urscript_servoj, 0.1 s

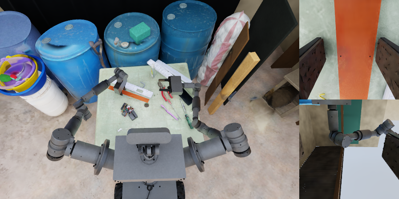R joints 136 -112 -27 -43 59 106 71, 538 -104 205, -1 100 9, -100 -1 0, 78. L joints 29 94 -50 -45 -51 82 -110, 596 216 17, 0 0 -100, 92 -39 0, 50. Camera -173 1 1326, 46 -1 -89, -3 -100 0
servoj([2.3813, -1.9596, -0.4741, -0.7419, 1.0285, 1.8501, 1.2431]) # right
rq_move(0) # right
servoj([0.5022, 1.6379, -0.8733, -0.7904, -0.8861, 1.4398, -1.9227]) # left
rq_move(92) # left

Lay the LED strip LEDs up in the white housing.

servoj([0.5074, 1.6383, -0.8698, -0.7933, -0.8787, 1.4285, -1.9212]) # left
rq_move(93) # left
